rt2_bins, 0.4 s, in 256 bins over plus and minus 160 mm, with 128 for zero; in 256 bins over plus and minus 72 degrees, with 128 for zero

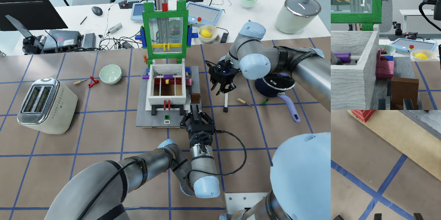R 582 -248 124, -14 18 -97, 81 58 -1, 32. L 452 -120 203, 98 1 -21, 1 -100 3, 20. Camera 182 -28 795, 41 4 -91, -2 -100 -6

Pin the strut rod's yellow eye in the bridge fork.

0 133 100 106 123 140 188 163 128 128 128 128 128 128 200
